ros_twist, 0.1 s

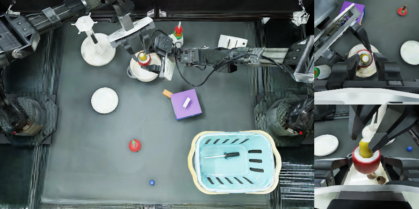R 200 39 102, 15 87 -46, 99 -17 0, 49. L 201 52 144, -52 -32 -79, -50 87 -2, 29. Camera -120 0 850, 21 0 -98, 0 -100 0

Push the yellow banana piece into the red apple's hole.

right_twist: {linear: {x: 0.000, y: 0.000, z: 0.000}, angular: {x: 0.00, y: 0.00, z: 0.00}}
right_gripper: {position: 0.007}
left_twist: {linear: {x: -0.002, y: 0.000, z: 0.004}, angular: {x: 0.00, y: 0.00, z: 0.00}}
left_gripper: {position: 0.015}
